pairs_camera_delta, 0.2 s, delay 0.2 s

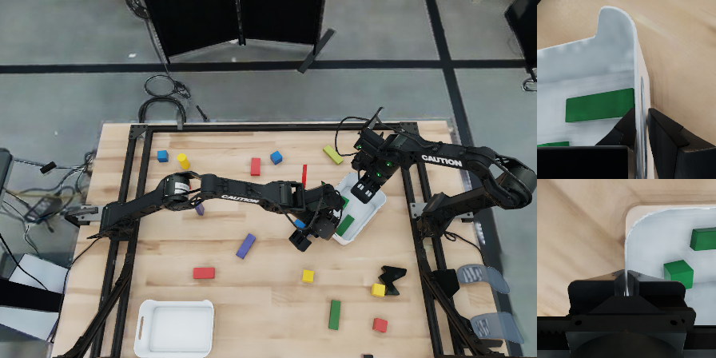R 305 26 1101, -14 44 89, -68 61 -41, 2. L 179 150 1048, 61 48 63, -64 77 3, 7. Camera 1072, -2 -42 -91

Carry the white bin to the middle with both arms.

R: position x=+0 y=-5 z=-11 grip=-2 | L: position x=-1 y=-4 z=-9 rotation rx=+0.0 ry=+0.4 rz=-0.2 grip=-7
